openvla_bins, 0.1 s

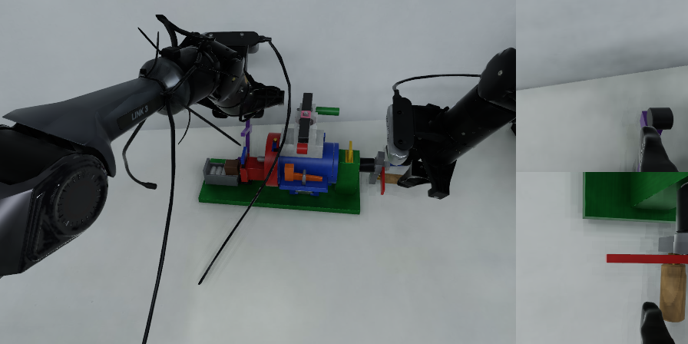R 228 -2 662, -26 43 86, 13 -87 48, 31. L -20 -107 715, 15 6 99, 99 6 -15, 28. Camera 547, -5 -69 -72

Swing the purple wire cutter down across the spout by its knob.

128 128 128 128 128 128 79 128 128 130 128 128 128 76
